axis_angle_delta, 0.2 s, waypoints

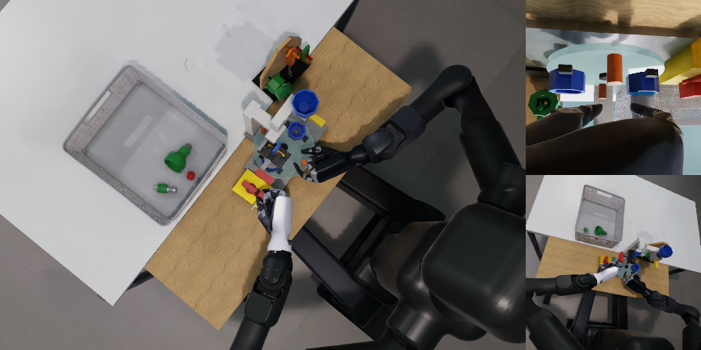R 382 -60 89, 82 10 -56, -12 99 1, 30, tips -31 95 160, -34 144 176, -32 94 110, -52 98 108, -68 101 103. L 404 76 102, 86 0 -51, -1 -100 -2, 15, tips -5 114 158, -5 155 166, 9 105 109, 27 109 111, 48 115 108. Camera 356 140 1351, 6 -8 -99, -81 -59 0

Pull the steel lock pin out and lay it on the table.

right position: 0.0 0.0 0.0; gripper: 3.6; thumb: 0.0 0.1 0.0; index: 0.0 -0.1 0.0
left position: 0.2 0.0 2.1; rotation: -0.02 -1.00 0.03 0.9; gripper: 0.0; index: 0.0 0.0 0.0; little: 0.0 0.0 0.0
